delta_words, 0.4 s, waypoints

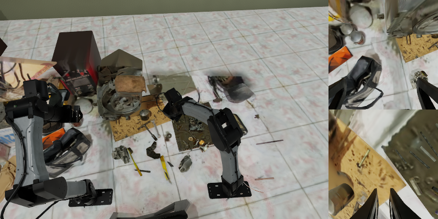R 5 875 563, -31 89 34, 79 44 -43, 19. L -419 630 406, -1 89 46, 100 0 2, 98. Camera 929, -2 82 57, 100 2 0

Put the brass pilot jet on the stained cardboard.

R right 15 up 20 near 25 ccw 21 tipright 8 open 1 L right 0
